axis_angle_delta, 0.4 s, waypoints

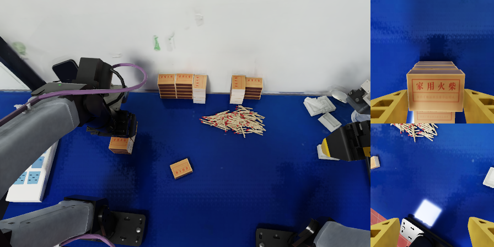R 191 -269 157, 11 49 -86, 28 -85 -45, 64. L 240 232 68, 26 3 -97, 2 -100 -2, 49. Camera -12 -13 619, 45 11 -89, 11 -99 -7

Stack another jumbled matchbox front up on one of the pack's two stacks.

right position: 0.0 0.0 0.0; gripper: 6.4
left position: 0.0 0.1 -0.3; rotation: -0.15 0.92 0.37 0.9; gripper: 4.1
